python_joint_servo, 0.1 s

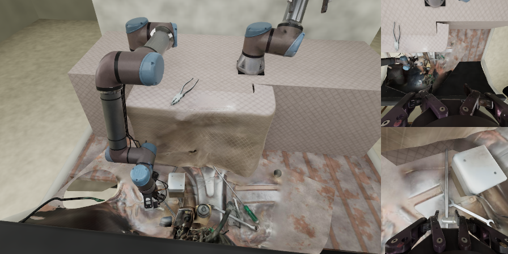R joints 90 -7 80 -154 -86 19, 583 -156 46, -17 6 -98, 32 95 0, 46. L joints 72 -125 113 -103 -81 -15, 379 358 893, 46 2 -89, 1 100 3, 88. Camera 1117 82 1113, -71 -7 -70, -10 100 0
right.servo_j([1.567, -0.114, 1.405, -2.686, -1.507, 0.328])
right.gripper.move(0.046)
left.servo_j([1.254, -2.185, 1.967, -1.790, -1.410, -0.254])
left.gripper.move(0.088)

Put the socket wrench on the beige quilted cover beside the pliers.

right.servo_j([1.568, -0.089, 1.385, -2.692, -1.507, 0.329])
